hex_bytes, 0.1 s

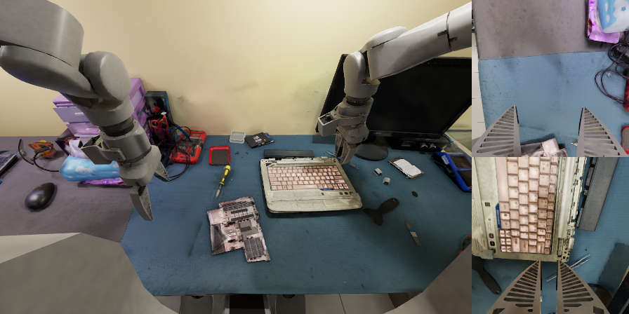R 380 499 480, 22 98 3, -11 0 99, 28. L -221 455 290, 0 100 0, 8 0 100, 114. Base. Head 0 44. Camera 571, 0 72 70, 100 1 0

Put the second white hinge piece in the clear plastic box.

7617DC82E7FE7B77DFC1D8008008008008008000A0800800800800800
